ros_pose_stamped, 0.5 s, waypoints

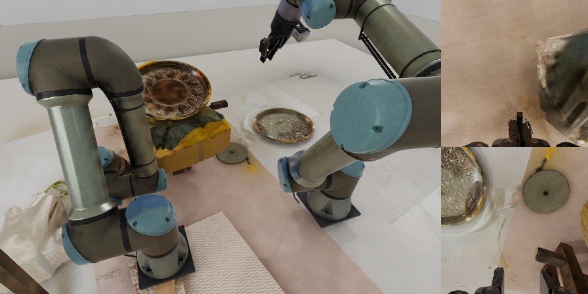R 386 -195 471, 40 13 -91, -39 92 -5, 34. L 423 378 30, 57 -15 -81, 26 96 0, 4. Camera -428 258 810, 73 -25 -64, -32 -95 0
right_pose: {position: {x: 0.3857, y: -0.1955, z: 0.4705}, orientation: {x: -0.201, y: 0.955, z: 0.021, w: 0.215}}
right_gripper: {position: 0.0342}
left_pose: {position: {x: 0.4231, y: 0.3783, z: 0.0300}, orientation: {x: 0.126, y: 0.943, z: -0.041, w: 0.306}}
left_gripper: {position: 0.0040}

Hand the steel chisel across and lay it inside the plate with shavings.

right_pose: {position: {x: 0.3956, y: -0.0917, z: 0.4728}, orientation: {x: -0.322, y: 0.926, z: 0.038, w: 0.193}}
right_gripper: {position: 0.0348}
left_pose: {position: {x: 0.4027, y: 0.4462, z: 0.1477}, orientation: {x: 0.131, y: 0.941, z: -0.044, w: 0.309}}
left_gripper: {position: 0.0004}
